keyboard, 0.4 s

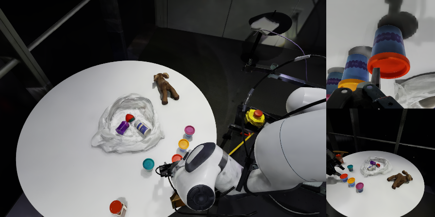R 44 783 303, -13 81 57, -97 1 -24, 68. Camera 860, 0 80 60, 100 0 0

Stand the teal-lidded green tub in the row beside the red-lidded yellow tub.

> a42 r28 w2 k14 q6 l5 z12
